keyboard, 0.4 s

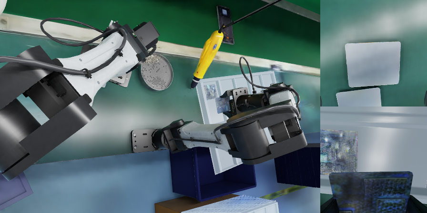R 661 615 164, 12 98 15, 29 11 -95, 57. L 200 634 216, 12 99 12, 97 -9 -24, 88. Camera 702, 52 84 18, 85 -53 0

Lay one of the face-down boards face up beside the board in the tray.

R> d13 f6 s3 k1 e1 l1 x6 L> d1 w1 x1
